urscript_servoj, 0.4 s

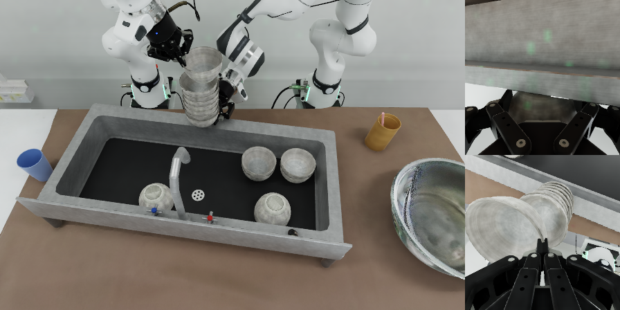R joints 50 -19 -26 -107 14 85 18, 367 -167 387, -24 29 -93, 13 -94 -33, 3. L joints -29 13 -46 -140 135 112 27, 348 -127 135, 87 -48 -10, 48 88 -1, 86. Camera 1046 -44 895, -58 2 -81, 1 100 2
servoj([0.8780, -0.3317, -0.4476, -1.8602, 0.2379, 1.4775, 0.3206]) # right
rq_move(248) # right
servoj([-0.5011, 0.2205, -0.7945, -2.4506, 2.3534, 1.9533, 0.4728]) # left
rq_move(6) # left

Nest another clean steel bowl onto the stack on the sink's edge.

servoj([0.8584, -0.4186, -0.4189, -1.9452, 0.1864, 1.5098, 0.3655]) # right
rq_move(255) # right
rq_move(17) # left
